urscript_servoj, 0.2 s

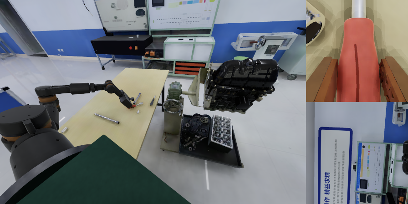R joints 142 14 150 136 101 -88 -33, 107 -494 620, 99 1 15, 15 -1 -99, 72. L joints 12 18 0 -99 -83 52 2, 496 577 18, 34 -19 -92, -50 -87 0, 22. Base. Head 35 43. Camera 92 32 625, 59 46 -67, 57 -82 -6
servoj([2.4800, 0.2417, 2.6185, 2.3721, 1.7690, -1.5426, -0.5809]) # right
rq_move(0) # right
servoj([0.2112, 0.3103, -0.0086, -1.7296, -1.4405, 0.9010, 0.0433]) # left
rq_move(176) # left
set_base([0.000, 0.000, 0.0000])
set_head([0.6104, 0.7515])

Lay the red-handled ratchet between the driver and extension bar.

servoj([0.1799, 0.3039, -0.0244, -1.7431, -1.4647, 0.9687, 0.0433]) # left
rq_move(197) # left
set_base([0.000, 0.000, -0.0001])
set_head([0.6082, 0.7494])
